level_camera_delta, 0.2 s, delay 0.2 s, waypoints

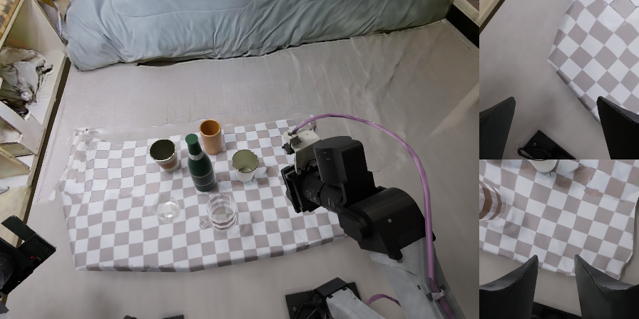R 130 527 215, -32 75 59, 88 0 48, 37. L -444 542 62, -51 75 43, 64 0 76, 87. Camera 755, 0 87 49, 100 0 0

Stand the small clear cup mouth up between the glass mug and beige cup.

R543510505501525501501 L500498500502500500501
